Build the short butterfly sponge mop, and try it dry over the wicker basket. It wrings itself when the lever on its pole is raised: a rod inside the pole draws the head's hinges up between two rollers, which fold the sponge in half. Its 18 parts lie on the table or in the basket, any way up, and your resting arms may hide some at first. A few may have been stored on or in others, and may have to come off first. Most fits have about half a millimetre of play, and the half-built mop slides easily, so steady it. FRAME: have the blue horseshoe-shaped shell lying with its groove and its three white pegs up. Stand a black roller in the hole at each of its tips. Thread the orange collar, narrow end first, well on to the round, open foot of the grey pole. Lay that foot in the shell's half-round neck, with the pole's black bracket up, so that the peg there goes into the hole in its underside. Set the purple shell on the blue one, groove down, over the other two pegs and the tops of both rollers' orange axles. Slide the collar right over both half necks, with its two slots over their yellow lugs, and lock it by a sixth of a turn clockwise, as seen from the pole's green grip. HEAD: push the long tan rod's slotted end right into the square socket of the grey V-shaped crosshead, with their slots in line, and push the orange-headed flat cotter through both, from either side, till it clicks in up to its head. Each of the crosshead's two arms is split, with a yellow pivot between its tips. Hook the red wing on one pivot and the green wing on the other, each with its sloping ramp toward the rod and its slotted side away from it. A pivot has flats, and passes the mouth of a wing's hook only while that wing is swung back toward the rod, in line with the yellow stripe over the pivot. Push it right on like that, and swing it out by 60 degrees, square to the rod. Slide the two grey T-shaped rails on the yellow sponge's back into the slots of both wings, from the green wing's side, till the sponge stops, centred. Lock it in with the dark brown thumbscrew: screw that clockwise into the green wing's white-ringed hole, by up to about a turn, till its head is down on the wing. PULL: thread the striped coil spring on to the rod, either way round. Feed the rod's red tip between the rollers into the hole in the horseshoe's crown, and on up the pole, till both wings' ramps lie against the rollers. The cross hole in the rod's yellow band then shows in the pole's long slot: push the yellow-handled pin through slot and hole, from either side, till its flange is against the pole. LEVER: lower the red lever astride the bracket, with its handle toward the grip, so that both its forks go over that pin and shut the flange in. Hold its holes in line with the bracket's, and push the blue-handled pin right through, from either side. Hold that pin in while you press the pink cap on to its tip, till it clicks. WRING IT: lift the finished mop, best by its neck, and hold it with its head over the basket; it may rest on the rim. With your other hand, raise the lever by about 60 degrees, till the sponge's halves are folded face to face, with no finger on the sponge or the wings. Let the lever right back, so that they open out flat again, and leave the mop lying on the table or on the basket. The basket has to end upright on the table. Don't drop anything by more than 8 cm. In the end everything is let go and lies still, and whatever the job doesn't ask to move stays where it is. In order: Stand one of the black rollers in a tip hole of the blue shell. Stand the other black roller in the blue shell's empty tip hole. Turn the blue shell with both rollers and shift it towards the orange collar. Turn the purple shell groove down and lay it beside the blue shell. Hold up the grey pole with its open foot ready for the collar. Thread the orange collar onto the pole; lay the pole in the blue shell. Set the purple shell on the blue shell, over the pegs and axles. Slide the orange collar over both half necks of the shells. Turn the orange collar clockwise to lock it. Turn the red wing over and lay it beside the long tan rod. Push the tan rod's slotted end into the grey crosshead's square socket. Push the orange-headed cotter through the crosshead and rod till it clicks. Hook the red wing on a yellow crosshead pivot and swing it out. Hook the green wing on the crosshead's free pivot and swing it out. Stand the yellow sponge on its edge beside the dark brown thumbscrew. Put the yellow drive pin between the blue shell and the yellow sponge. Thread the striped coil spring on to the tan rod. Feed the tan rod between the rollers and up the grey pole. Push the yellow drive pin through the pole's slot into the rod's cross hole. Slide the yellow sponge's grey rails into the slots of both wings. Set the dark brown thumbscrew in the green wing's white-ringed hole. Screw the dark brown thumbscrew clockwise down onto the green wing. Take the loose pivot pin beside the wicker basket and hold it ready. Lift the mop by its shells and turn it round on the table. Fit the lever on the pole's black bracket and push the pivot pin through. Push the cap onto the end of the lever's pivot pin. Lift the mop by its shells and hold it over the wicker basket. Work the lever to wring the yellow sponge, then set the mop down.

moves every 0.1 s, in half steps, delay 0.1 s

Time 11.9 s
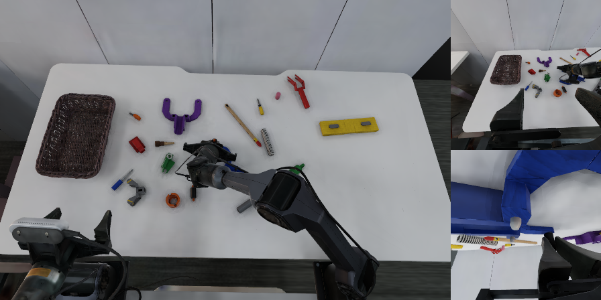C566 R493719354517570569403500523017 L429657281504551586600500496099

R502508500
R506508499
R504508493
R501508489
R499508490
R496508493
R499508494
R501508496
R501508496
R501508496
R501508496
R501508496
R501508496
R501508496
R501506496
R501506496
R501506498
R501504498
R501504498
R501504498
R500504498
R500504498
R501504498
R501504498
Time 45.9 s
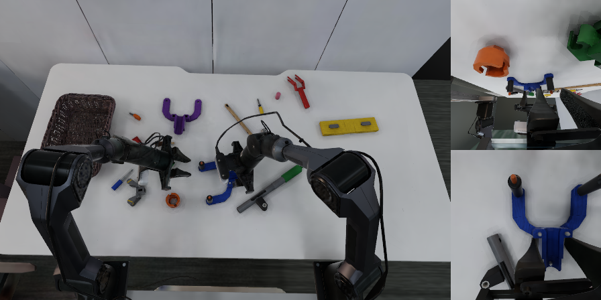C566 R511724327475596492474501597056 L475713329570571505493500600039

R510466499 L492462533540536527523
R513450503 L486454551553548538510
R514442505 L486454557559552543500
R508456506 L483466562556552548500
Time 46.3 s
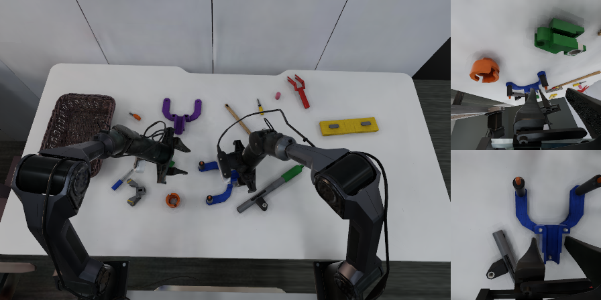C566 R513719327475596490473503596056 L474708335559580508518478596062

R503474503 L482476567556552550500
R501486504 L483484570555552552500
R500490502 L484486572553552553500
R499490502 L484488574553552553500
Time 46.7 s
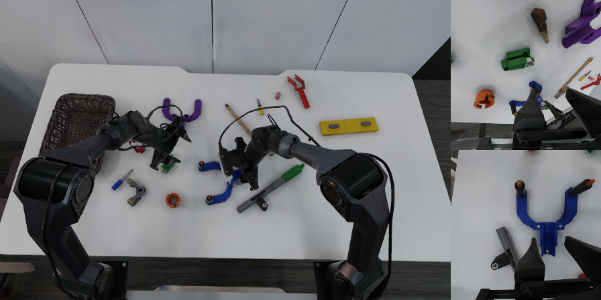C566 R514717327475596490473503596056 L471705342542590514550464579062

R499490504 L485490576551552553500
R500492502 L485496576551552553500
R500494502 L487496578549554554500
L488502582546556552500
